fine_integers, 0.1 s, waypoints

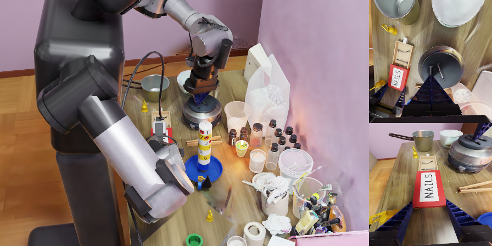R 181 85 15, 6 82 -57, 100 -8 0, 76. L 325 219 96, -15 17 -97, 96 25 -10, 3. Camera 104 -983 1110, 11 73 -67, 99 -14 0
18135,8501,1539,-17179,-15839,-8932,7586,32504,21870,9626,-17958,-22985,-663,277

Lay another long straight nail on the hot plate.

18160,8500,1551,-17242,-15778,-8905,3498,32494,22009,9602,-17782,-23088,-637,1154
